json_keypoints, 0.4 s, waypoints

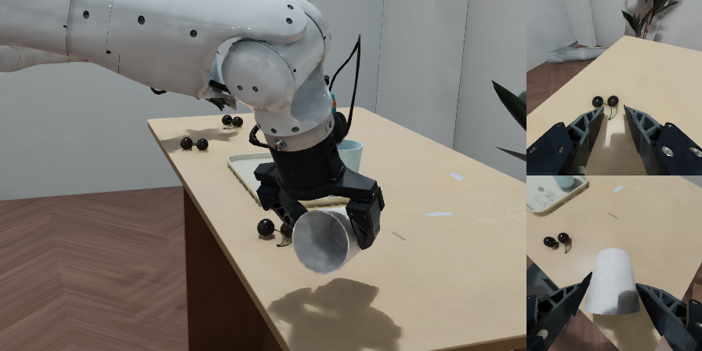R 509 -440 73, 37 27 -89, 64 -77 3, 71. L 558 425 58, 64 38 -67, 52 -86 0, 32. Camera 226 -1165 387, 25 92 -30, 97 -26 0
{"right": {"points": [464.8, -472.6, 179.2, 479.9, -404.8, 71.2, 538.3, -474.4, 74.0]}, "left": {"points": [481.9, 378.8, 138.3, 571.8, 402.2, 57.9, 544.8, 447.0, 57.8]}}

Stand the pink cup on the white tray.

{"right": {"points": [466.6, -380.8, 184.2, 494.0, -336.1, 71.0, 551.4, -364.1, 94.2]}, "left": {"points": [482.1, 378.4, 138.2, 571.7, 402.5, 57.8, 544.9, 446.8, 57.9]}}
